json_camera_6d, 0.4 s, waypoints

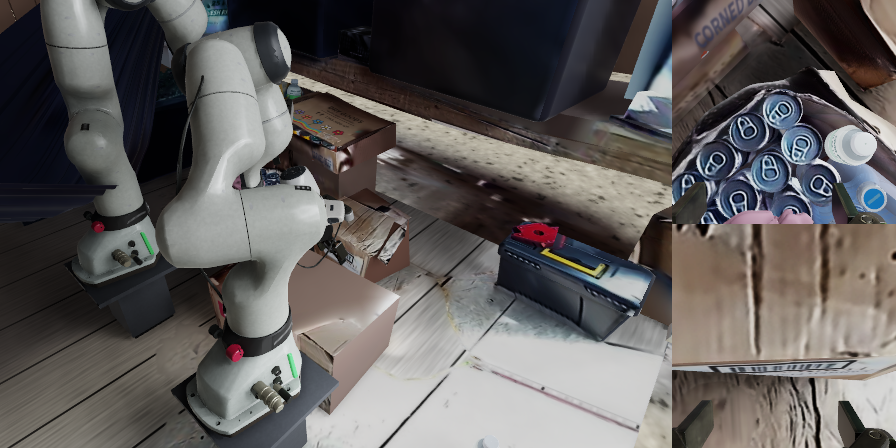R -9 99 1279, 29 65 70, 66 40 -64, 88. L -194 -224 1403, 20 78 60, 4 60 -80, 88. Camera 921, 0 -83 -56
{"right": {"position": [-0.009, 0.099, 1.279], "rotation": [0.696, -0.647, 0.310, 0.656, 0.398, -0.641], "gripper": 0.088}, "left": {"position": [-0.194, -0.224, 1.403], "rotation": [0.980, -0.180, -0.088, 0.039, 0.602, -0.798], "gripper": 0.088}}

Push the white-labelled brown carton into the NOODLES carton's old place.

{"right": {"position": [-0.013, 0.094, 1.296], "rotation": [0.699, -0.652, 0.294, 0.656, 0.422, -0.626], "gripper": 0.088}, "left": {"position": [-0.194, -0.224, 1.403], "rotation": [0.980, -0.180, -0.088, 0.039, 0.602, -0.798], "gripper": 0.088}}
